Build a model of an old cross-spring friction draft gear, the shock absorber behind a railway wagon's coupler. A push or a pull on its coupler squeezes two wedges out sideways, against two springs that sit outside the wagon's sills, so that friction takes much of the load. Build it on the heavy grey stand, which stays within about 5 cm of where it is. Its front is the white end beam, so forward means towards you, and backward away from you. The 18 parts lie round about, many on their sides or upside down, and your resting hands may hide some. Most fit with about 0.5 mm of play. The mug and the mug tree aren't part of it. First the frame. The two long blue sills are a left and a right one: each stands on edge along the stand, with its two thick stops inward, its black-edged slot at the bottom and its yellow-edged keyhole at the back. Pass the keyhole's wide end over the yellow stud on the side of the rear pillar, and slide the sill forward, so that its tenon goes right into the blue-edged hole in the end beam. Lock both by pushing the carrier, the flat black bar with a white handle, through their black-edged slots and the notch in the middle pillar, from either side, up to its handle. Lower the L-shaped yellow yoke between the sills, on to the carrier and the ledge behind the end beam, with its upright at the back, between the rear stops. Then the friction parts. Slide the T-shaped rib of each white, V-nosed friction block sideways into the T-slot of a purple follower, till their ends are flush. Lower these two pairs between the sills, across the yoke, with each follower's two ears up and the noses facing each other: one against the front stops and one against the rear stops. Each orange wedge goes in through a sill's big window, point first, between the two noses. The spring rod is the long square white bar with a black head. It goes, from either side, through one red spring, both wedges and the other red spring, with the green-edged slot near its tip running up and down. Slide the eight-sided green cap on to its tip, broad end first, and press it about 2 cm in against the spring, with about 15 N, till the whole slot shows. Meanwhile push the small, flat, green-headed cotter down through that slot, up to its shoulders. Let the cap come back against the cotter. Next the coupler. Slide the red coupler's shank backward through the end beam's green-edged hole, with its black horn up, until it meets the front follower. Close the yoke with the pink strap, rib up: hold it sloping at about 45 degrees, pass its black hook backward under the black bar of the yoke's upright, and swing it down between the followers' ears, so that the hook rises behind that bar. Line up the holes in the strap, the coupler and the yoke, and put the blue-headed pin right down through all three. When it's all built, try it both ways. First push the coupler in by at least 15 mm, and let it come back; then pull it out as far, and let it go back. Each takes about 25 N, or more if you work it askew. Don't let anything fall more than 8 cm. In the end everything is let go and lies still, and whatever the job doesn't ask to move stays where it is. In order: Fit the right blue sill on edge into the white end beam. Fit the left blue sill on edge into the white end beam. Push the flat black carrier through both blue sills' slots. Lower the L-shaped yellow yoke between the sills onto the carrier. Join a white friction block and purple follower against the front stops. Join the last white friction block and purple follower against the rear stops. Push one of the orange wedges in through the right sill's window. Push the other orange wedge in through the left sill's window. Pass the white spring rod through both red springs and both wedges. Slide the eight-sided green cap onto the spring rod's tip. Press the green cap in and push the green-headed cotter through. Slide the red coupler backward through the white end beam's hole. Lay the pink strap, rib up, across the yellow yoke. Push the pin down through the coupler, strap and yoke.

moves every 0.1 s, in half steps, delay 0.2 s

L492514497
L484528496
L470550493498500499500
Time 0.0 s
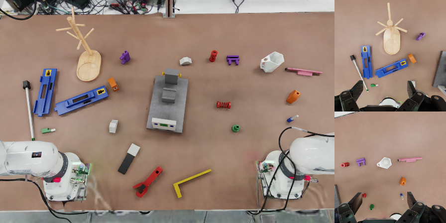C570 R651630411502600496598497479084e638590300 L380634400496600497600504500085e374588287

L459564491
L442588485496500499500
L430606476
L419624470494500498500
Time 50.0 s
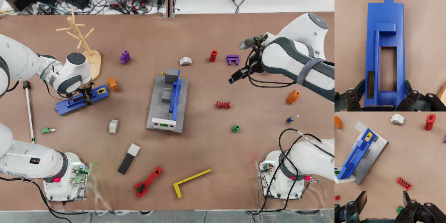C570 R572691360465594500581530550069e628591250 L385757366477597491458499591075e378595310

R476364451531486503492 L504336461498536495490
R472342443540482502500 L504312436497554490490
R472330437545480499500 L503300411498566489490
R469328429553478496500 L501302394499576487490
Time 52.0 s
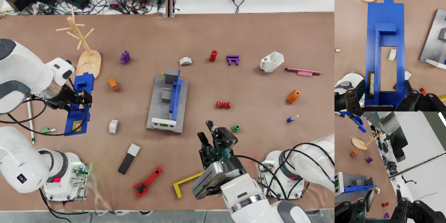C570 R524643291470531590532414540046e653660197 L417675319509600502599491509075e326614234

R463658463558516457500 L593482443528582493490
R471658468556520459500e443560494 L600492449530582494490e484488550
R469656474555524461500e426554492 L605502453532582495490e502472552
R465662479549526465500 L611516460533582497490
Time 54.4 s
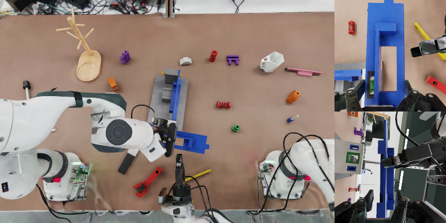C570 R510707282493476597485404475046e619667196 L497708300537591517483525405075e378587275

R496496499506498500500 L498482510505502498490
R496494500506498502500 L495488502
R496492500 L495492496
R496494500 L493496495
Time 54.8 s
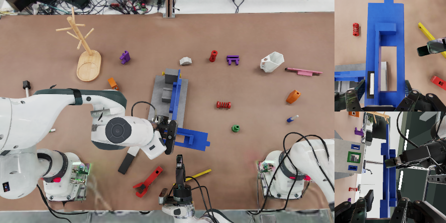C570 R510707281492475597485405474046e619667196 L498706303538590520482528406075e377587275

R496494499 L491502497
R496494499 L490504498
R499494497 L489506500
R501494498 L492504499
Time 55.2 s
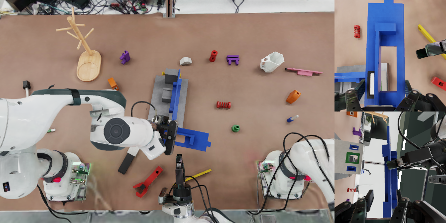C570 R510707281492473596485405472046e619669196 L498705302539590520482529406075e376587274

L496502500
hold
R504502501
R505504504
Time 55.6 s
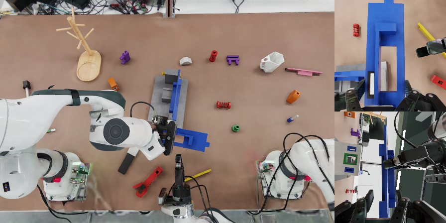C570 R509706281491472596487405471046e620670196 L497705302538590520481529406075e376587274

R505504504
R505504504
R505504504
R505504504
R505504504
R503504503
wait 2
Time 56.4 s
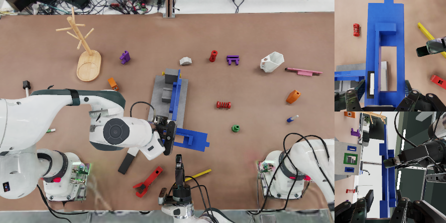C570 R510706281492472596487405471046e620669196 L497705302538590520481529406075e376587274

hold
hold
hold
hold
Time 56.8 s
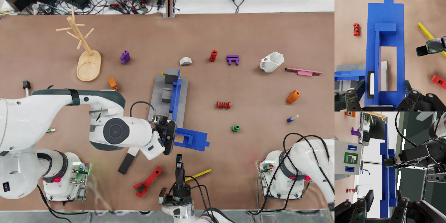C570 R510706281492472596486405472046e620669196 L497705303538590520482529406075e376587274

R497496514501502498500
R493490530
R494488540e472474507
R488486549e468466507
R485486546
R484486543
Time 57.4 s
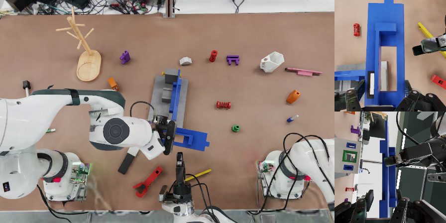C570 R511706284493472596485405471046e619669196 L497705303538590520482529406075e376587274

R485488535
R485488529e471454509
R487490525e471452509
R487492525
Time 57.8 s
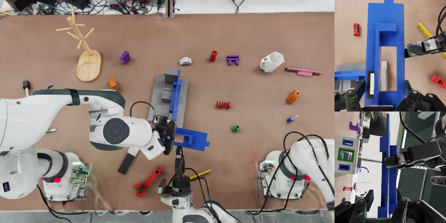C570 R510704290494472596483406471046e617668197 L497705303538590520482529406075e376587274

R487496523
R488500521
R487500517499496504495
R487500512499494504495
